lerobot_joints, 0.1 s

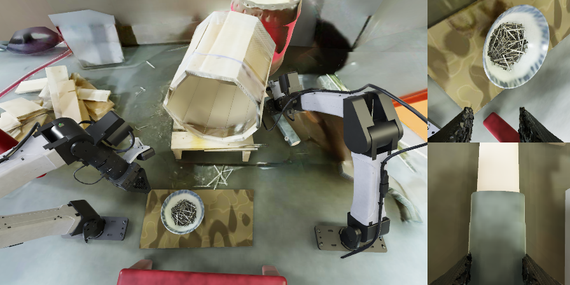R joints 19 130 89 -13 0 -5, 525 -214 18, 55 19 -81, 39 -92 5, 33. L joints -37 63 52 -71 31 -15, 92 221 162, -23 -48 -85, -35 -77 53, 37. Camera -85 4 732, 51 4 -86, 4 -100 -2
{"right_j1.pos": 19.4, "right_j2.pos": 130.5, "right_j3.pos": 89.3, "right_j4.pos": -13.0, "right_j5.pos": -0.1, "right_j6.pos": -4.5, "right_grip.pos": 35, "left_j1.pos": -37.1, "left_j2.pos": 63.4, "left_j3.pos": 52.3, "left_j4.pos": -71.3, "left_j5.pos": 31.0, "left_j6.pos": -15.2, "left_grip.pos": 39}

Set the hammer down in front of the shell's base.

{"right_j1.pos": 16.4, "right_j2.pos": 123.6, "right_j3.pos": 87.8, "right_j4.pos": -16.6, "right_j5.pos": -6.4, "right_j6.pos": -12.1, "right_grip.pos": 0, "left_j1.pos": -37.1, "left_j2.pos": 63.4, "left_j3.pos": 52.3, "left_j4.pos": -71.3, "left_j5.pos": 31.0, "left_j6.pos": -15.2, "left_grip.pos": 41}
